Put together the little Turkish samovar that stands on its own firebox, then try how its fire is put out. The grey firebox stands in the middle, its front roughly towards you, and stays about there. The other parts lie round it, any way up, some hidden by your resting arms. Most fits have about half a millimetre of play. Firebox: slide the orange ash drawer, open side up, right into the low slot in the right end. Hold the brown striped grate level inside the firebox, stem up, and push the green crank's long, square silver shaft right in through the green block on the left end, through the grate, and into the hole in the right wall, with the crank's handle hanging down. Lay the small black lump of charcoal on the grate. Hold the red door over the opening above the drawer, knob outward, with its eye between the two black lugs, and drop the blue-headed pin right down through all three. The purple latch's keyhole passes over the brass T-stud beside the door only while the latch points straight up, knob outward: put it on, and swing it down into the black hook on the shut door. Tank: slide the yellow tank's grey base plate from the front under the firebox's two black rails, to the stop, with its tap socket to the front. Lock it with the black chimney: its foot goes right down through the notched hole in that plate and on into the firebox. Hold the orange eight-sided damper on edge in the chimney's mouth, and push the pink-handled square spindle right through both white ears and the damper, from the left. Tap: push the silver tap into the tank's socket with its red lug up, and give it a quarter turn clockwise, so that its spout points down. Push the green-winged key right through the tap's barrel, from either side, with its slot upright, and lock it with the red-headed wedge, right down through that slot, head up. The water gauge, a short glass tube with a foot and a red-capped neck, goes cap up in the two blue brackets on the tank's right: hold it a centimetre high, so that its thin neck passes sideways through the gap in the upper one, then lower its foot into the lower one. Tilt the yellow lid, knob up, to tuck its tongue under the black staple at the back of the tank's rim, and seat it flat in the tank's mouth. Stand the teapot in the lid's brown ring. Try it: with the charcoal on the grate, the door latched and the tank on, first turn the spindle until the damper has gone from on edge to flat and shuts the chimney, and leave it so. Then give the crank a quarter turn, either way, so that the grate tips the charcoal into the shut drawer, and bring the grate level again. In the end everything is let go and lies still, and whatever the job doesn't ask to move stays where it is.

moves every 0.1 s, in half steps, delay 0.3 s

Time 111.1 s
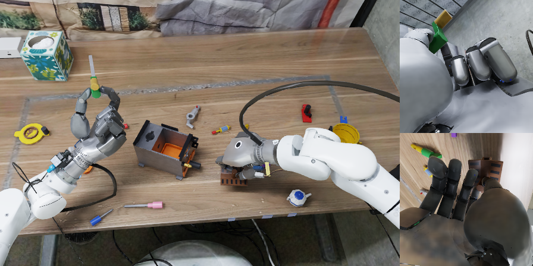C557 R523696347473593477436501577011e608633263 L446636364511402515595515527016e401652250

R429422546504512506493
R429440540504510506493
R432452534502510504493
R428470530502512504493e450508557
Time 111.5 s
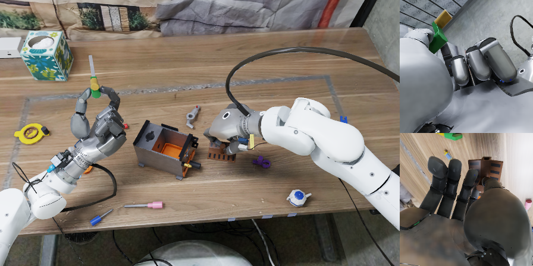C557 R513679357469593482445498583011e601637272 L446636364511402515595515527016e401652250

R422482525502512504493e448506555
R421494519500510502493
R419504507498508500493
R428512499498506498493
